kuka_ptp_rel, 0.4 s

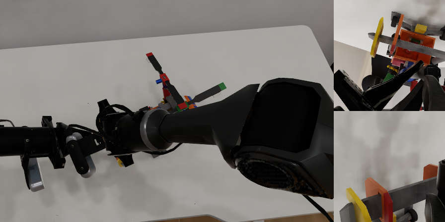R joints 58 141 -94 -45 27 -17, 337 111 108, 46 18 -87, 81 30 50, 13. L joints 9 133 -50 -88 59 -28, 322 171 120, 19 -85 -50, 90 35 -27, 11. Camera 19 24 718, 51 -6 -86, -11 -99 0

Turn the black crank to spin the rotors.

R: GRIP(3.3)
L: PTP_REL {A1 0.06, A2 0.70, A3 -1.17, A4 0.33, A5 0.03, A6 -0.54}
L: GRIP(0.0)
